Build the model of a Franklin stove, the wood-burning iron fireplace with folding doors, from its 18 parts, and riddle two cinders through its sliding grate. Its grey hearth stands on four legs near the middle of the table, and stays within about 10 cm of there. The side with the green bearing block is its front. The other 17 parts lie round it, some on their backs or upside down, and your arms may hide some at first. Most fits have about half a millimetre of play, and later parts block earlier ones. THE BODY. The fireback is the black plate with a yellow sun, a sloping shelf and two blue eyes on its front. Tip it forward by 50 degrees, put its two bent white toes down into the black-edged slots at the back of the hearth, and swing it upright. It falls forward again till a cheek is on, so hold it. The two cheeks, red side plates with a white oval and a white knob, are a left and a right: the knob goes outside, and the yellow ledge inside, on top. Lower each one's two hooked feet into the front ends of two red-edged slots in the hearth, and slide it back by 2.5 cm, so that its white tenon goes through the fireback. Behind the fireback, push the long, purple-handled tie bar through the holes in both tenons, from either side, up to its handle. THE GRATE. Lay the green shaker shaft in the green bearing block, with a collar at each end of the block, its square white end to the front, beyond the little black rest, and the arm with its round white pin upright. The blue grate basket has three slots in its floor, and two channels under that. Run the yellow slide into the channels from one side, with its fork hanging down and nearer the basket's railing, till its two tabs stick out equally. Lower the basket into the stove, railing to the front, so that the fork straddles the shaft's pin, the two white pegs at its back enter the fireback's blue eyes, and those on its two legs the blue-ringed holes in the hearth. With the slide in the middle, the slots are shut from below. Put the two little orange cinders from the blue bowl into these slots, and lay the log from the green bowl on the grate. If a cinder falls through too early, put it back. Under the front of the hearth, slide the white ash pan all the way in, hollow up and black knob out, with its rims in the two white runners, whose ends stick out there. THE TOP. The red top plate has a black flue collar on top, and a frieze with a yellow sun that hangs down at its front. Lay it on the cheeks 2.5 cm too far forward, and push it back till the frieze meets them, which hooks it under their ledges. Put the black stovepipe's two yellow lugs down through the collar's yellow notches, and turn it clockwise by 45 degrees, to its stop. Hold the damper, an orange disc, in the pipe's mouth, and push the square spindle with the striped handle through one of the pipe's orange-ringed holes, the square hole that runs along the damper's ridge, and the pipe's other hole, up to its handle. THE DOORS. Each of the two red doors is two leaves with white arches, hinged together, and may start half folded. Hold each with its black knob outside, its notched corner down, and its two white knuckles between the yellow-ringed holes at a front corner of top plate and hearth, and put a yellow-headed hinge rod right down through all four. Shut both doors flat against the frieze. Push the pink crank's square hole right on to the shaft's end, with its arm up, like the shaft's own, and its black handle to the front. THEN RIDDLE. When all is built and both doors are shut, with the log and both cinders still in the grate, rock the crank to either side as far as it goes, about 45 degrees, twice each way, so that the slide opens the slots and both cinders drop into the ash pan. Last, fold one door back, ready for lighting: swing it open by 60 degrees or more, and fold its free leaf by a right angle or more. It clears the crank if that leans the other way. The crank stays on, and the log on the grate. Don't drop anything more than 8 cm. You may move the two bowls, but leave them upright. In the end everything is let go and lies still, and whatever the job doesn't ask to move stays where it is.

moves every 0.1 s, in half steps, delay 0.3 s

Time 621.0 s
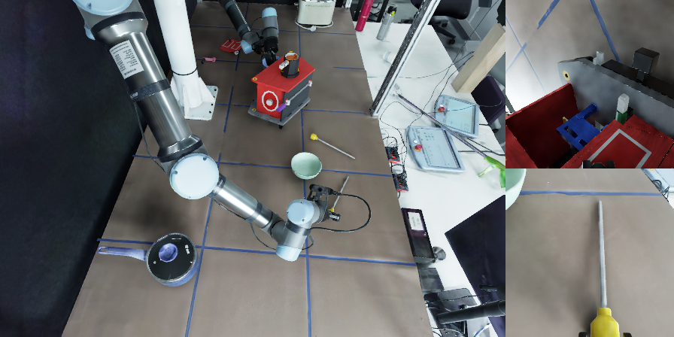C555 R577748371553577535581466453035 L525716548507556417548571552016

R506506501500500500465
R504502502500500500465
R502500500500500500465
hold
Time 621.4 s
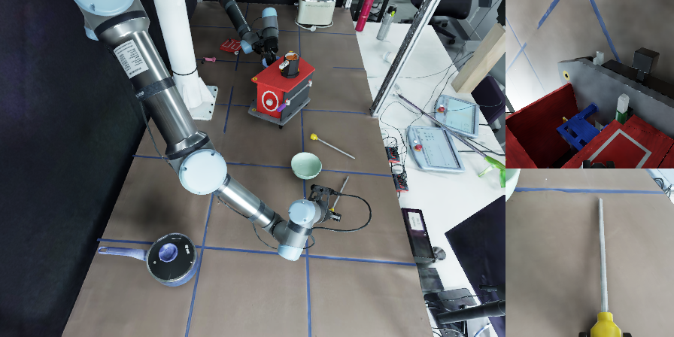C555 R579750372553577535581466453035 L525716548507556417548571552016

R500500500500500500472
R500500500500500500472
R500500500500500500472
hold
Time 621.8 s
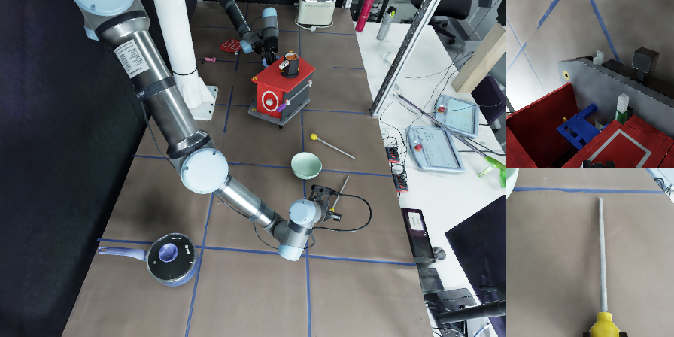C555 R579751372553577535581466452028 L525716548507556417548571552016

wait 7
R500492500
R500484500
R500476500
R502468498
R502464496
R502466496
R502468496
R500470496
